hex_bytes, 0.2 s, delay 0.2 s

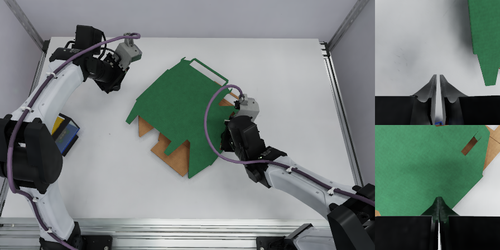R 118 783 325, -20 64 74, 96 26 3, 0. L -228 743 476, 35 85 38, 63 9 -77, 0. Camera 860, 0 91 42, 100 0 0

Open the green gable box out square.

6FF8787657988788FCFFF87283B91F803828827FFF
